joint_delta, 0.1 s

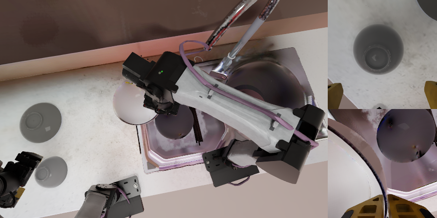R joints 40 95 84 -77 -3 76, 228 -27 166, 0 6 -100, -58 -81 -5, 4. L joints 55 77 60 -64 1 5, 144 433 137, 10 12 -99, 77 -64 0, 86. Camera 98 3 699, 22 -7 -97, -29 -96 0

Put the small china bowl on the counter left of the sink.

R521567612521514539496 L500500500500500500499
